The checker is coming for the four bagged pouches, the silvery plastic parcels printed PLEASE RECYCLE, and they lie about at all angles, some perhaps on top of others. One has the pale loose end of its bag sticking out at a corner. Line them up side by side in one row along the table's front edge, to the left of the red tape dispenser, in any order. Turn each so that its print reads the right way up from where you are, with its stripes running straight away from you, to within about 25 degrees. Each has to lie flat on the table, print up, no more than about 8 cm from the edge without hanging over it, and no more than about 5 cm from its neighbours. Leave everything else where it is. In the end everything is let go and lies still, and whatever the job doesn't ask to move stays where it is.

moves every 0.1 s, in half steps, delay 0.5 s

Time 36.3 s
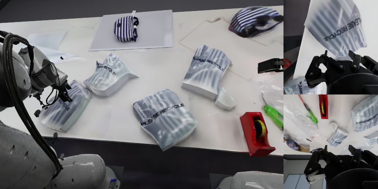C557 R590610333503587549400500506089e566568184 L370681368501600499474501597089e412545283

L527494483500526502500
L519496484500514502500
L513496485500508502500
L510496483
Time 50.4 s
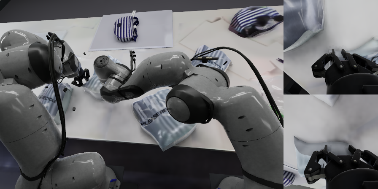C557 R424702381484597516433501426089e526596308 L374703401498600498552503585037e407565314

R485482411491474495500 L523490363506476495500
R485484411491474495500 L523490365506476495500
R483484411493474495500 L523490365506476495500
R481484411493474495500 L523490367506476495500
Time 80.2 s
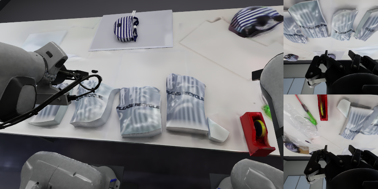C557 R590619333502587548400499506089e538570193 L416617348505586551401500511088e395574197

done
